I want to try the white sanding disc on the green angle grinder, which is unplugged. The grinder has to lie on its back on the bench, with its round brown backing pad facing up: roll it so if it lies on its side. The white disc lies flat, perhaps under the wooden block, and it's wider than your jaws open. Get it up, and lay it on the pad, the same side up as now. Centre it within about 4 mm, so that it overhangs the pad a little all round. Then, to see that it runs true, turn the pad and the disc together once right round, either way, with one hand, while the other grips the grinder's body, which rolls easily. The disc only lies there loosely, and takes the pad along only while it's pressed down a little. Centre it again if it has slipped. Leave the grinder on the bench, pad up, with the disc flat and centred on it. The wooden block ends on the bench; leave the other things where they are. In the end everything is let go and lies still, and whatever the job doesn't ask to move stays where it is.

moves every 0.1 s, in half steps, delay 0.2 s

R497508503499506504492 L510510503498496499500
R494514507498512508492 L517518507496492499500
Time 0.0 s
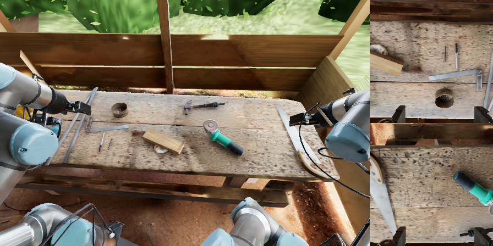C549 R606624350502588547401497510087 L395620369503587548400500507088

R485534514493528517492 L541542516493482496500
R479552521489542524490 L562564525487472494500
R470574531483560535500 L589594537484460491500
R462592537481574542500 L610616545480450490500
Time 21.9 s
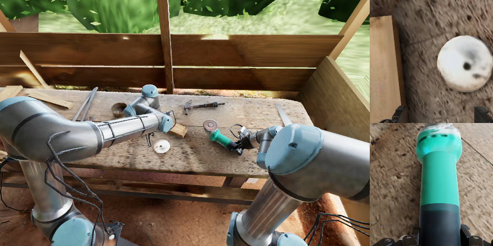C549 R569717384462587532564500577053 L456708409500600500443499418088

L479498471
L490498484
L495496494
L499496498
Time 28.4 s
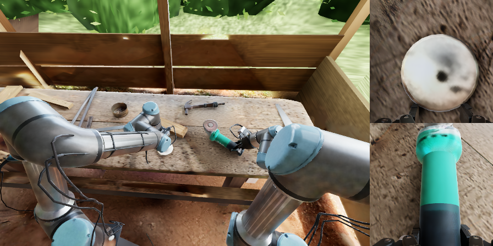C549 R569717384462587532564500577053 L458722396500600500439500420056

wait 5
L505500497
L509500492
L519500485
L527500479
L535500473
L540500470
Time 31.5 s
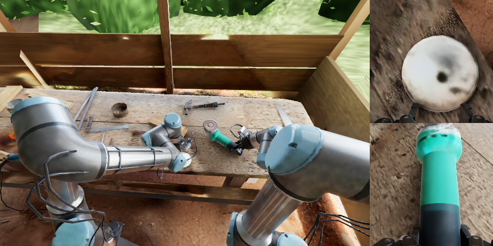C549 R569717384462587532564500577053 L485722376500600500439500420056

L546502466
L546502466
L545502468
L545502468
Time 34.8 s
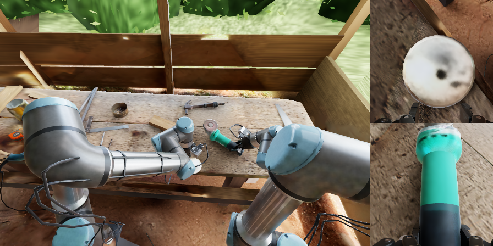C549 R569717384462587532564500577053 L498719368500600500431500428056

L500512508500510500500
L500508506
L501506504
hold
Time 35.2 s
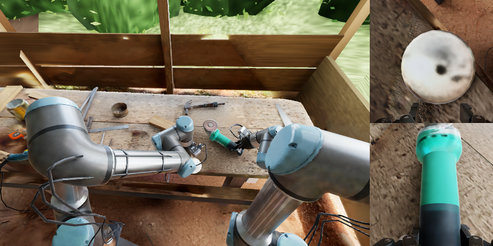C549 R569717384462587532564500577053 L498720370500600500425500434056

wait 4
L502502501
L502504499
L503506497
L503508497
L505506491
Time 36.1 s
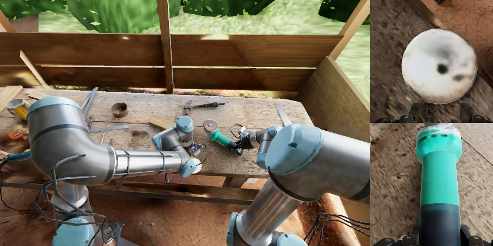C549 R569717384462587532564500577053 L498721370500600500425500434056

L508506488
L511504484
L514504481
L515502479
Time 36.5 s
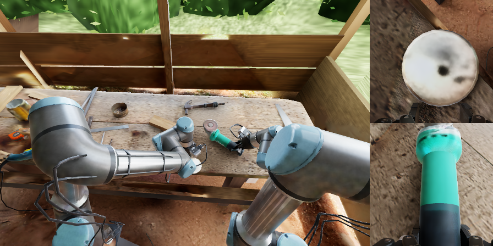C549 R569717384462587532564500577053 L499722370501600500425501434056

L515502479
L515502479
L515502479
L516500480
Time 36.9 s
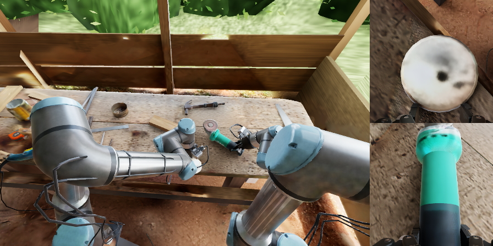C549 R569717384462587532564500577053 L501722368500600500425500434056

L516500480
L514500481
L513500483
L508500488
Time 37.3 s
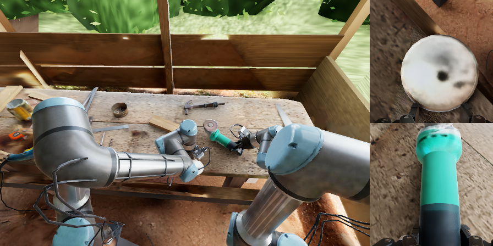C549 R569717384462587532564500577053 L503722366500600500425500434056

L505500491
L502500494
L502500494
L501500496
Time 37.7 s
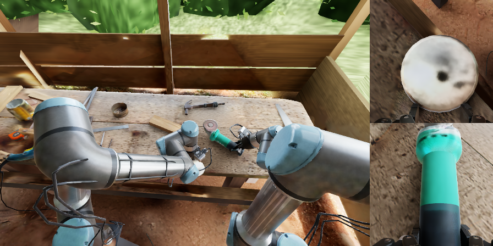C549 R569717384462587532564500577053 L504722364500600500425500434056

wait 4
L498486501500500500484
L497472503500500500484
L498456506506500493484
L500444506512500487490
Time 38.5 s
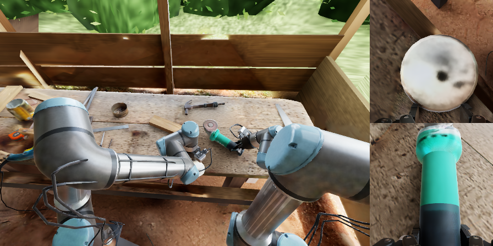C549 R569717384462587532564500577053 L504722364500600500425500434056

L510438503526498474490
L518436497538496463500
L528440492550494452500
L533442487559492442500
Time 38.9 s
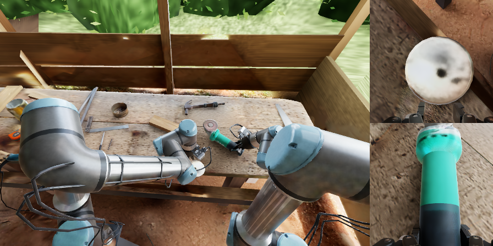C549 R569717384462587532564500577053 L504716364505600505425507434040

L536444484564492438500
L537442480566492434500
L535444475566492434500
L532444470566492434500
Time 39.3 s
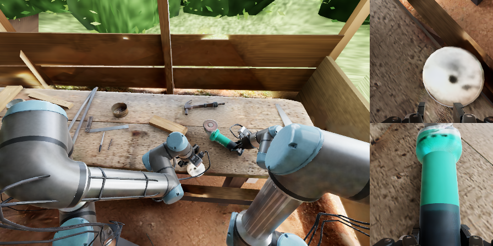C549 R569717384462587532564500577053 L508710363526592528432538438040

L521456465566492434500
L511466462566490434500
L496482457566490434500
L485494454566490434500
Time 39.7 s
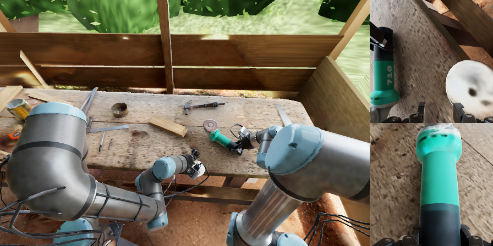C549 R569717384462587532564500577053 L513704360547571552448570451040

L465516442565492436500
L459522448553492449500
L440540434554492445500
L429552429551492448500
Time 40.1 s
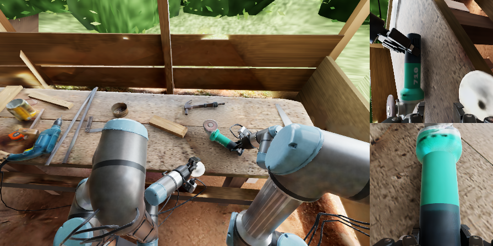C549 R569717384462587532564500577053 L514702355559543568469590470040

L422560425548492450500
L428558433542494458500
L433554445533494466500
L448544464521496477500
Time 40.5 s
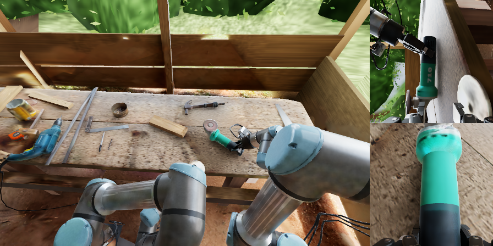C549 R569717384462587532564500577053 L509706347564516575488599489040

L464532481512496487500
L479520492506498493500
L489512497
L494506498
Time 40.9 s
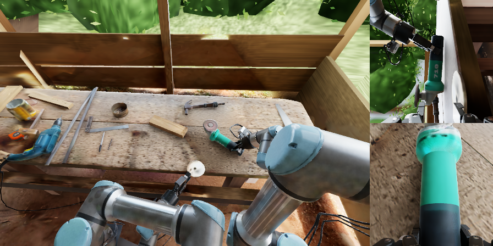C549 R569717384462587532564500577053 L503711342563500577499600500040

L498504499
hold
hold
hold
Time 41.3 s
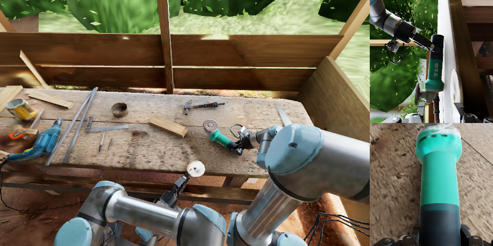C549 R569717384462587532564500577053 L502712341563499578500600501040

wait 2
L500514500
L499528502
L505542506
L509552511
L518544524
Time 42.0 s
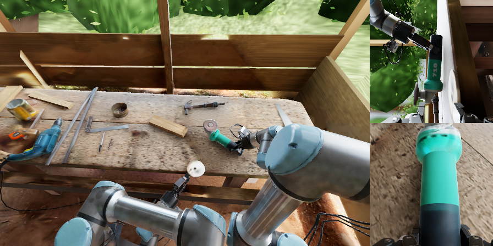C549 R569717384462587532564500577053 L502713341563499578500600501040

L527534535
L530522540
L532512541
L524504530
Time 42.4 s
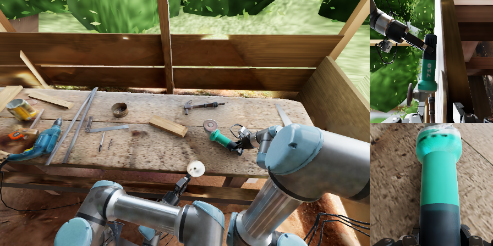C549 R569717384462587532564500577053 L504719344563499578500600501040

L517500520
L511498512
L505498506
L503498503
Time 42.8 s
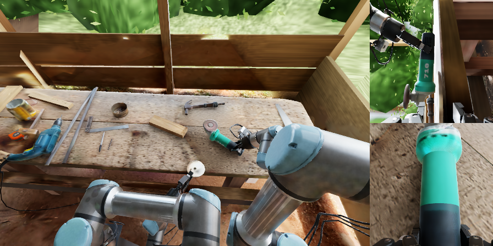C549 R569717384462587532564500577053 L507720348563499578500600501040

hold
hold
hold
hold
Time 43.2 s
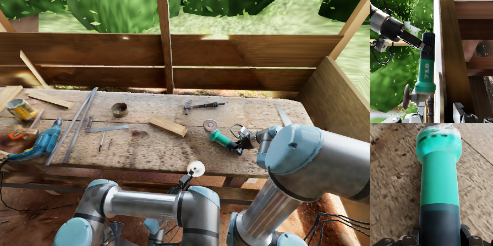C549 R569717384462587532564500577053 L507720348563499578500600501040

L499500498500500500460
L499500498500500500460
L498500499500500500460
hold
L498502499500500500468
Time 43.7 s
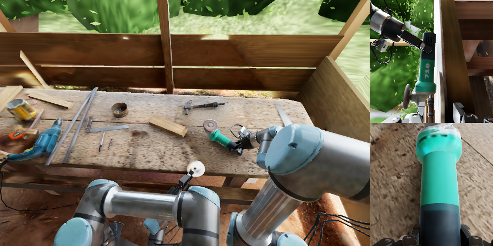C549 R569717384462587532564500577053 L507720348563499578500600501036

L500502500500500500484
L500502500500500500495
L500502500500500500495
L500500500500500500495
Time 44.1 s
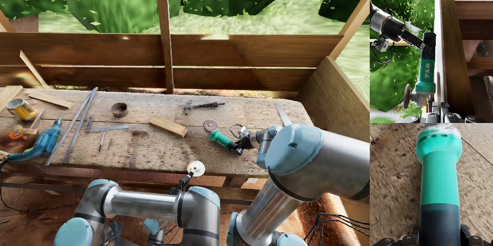C549 R569717384462587532564500577053 L507720348563499578501600501005

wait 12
L501488502
L501476502
L503444509
L506414516
L516386538492500506495
L523366557486500512495
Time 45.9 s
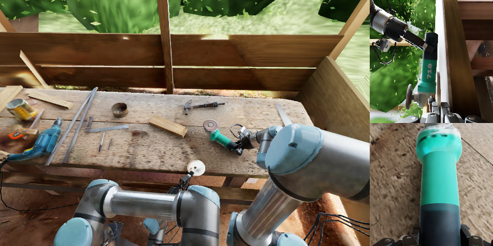C549 R569717384462587532564500577053 L508717348563499578501600501005

L533352577478500517495
L537344592475500522495
L543356609473500521495
L544370619475500520495
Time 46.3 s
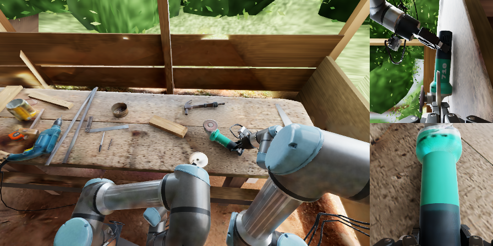C549 R569717384462587532564500577053 L511701354563505577497600496005

L553402639478500517495
L559426653484500512495
L566450664489500509495
L571464669491498508495
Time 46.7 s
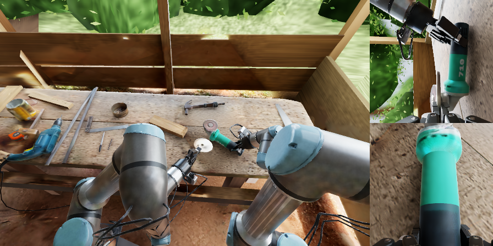C549 R569717384462587532564500577053 L517686368562518576488598486005

L566474657494498507495
L560482643494500505495
L546486612
L535494586
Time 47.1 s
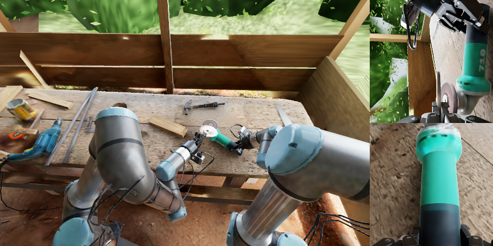C549 R569717384462587532564500577053 L526681387561523576485597482005

L521500556
L513502533
L507504519
L503504509
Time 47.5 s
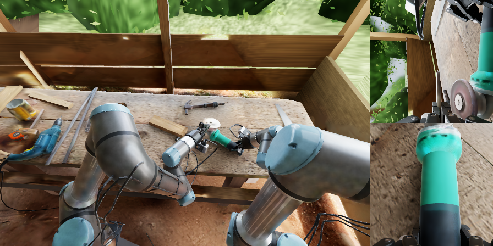C549 R569717384462587532564500577053 L531679398561524575485597481005

L500506506
L499506504
L499506502
L499504502
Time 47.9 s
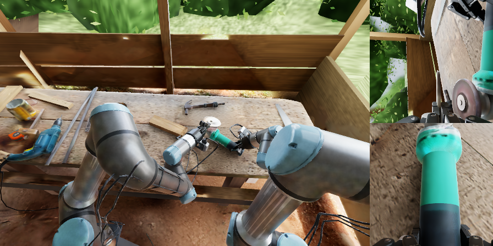C549 R569717384462587532564500577053 L531679400561525575484597481005

hold
hold
hold
hold
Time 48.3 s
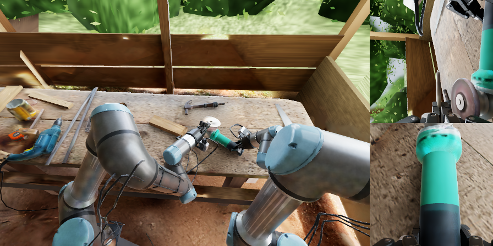C549 R569717384462587532564500577053 L531679400561525575484597481005

hold
L495510503
L489520507
L489530509
L486536511
L489536507
L494534507
L497524503
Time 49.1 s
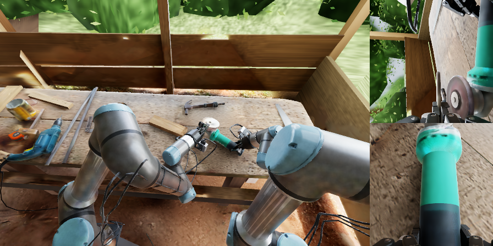C549 R569717384462587532564500577053 L530682401561525575484597481005

L499516502
L499508502
L500504500
hold
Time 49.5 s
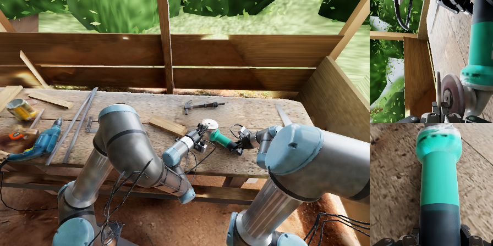C549 R569717384462587532564500577053 L530686402561525575484597481005

hold
hold
hold
hold
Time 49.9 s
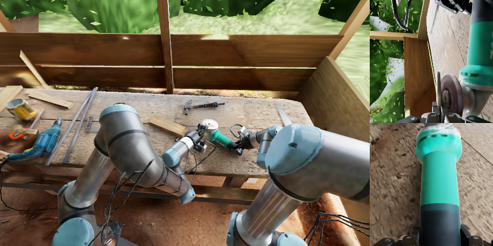C549 R569717384462587532564500577053 L530686402561525575484597481005

L500498500500500500540
L500498500500500500540
L500498500500500500540
L500498500500500500540
L500498500500500500540
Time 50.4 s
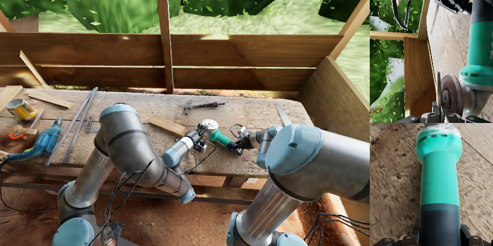C549 R569717384462587532564500577053 L530686402561525575484597481008

L500498500500500500528
L500500500500500500512
L500500500500500500511
L500502500500500500509
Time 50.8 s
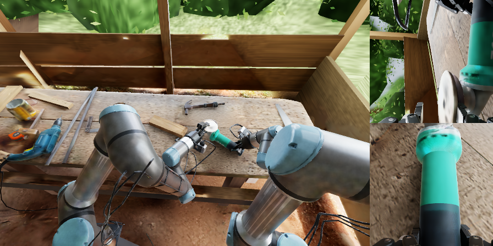C549 R569717384462587532564500577053 L530686402561525575484597481046

hold
hold
hold
hold
